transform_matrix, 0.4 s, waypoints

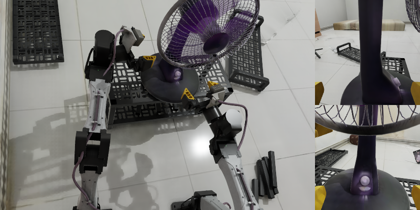R 367 -173 369, 95 29 6, 29 -95 7, 94. L 512 10 406, 32 -95 0, -95 -32 -1, 94. Camera -112 217 1093, 47 -26 -84, -13 -96 23
right matrix: -0.074 0.289 0.954 0.367 0.049 -0.955 0.293 -0.173 0.996 0.068 0.057 0.369; gripper: 0.094
left matrix: -0.014 -0.946 0.323 0.512 0.001 -0.323 -0.946 0.010 1.000 -0.013 0.005 0.406; gripper: 0.094

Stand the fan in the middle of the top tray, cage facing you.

right matrix: 0.026 0.291 0.956 0.369 0.043 -0.956 0.290 -0.175 0.999 0.033 -0.038 0.338
left matrix: 0.009 -0.955 0.296 0.496 0.008 -0.296 -0.955 0.009 1.000 0.011 0.005 0.418
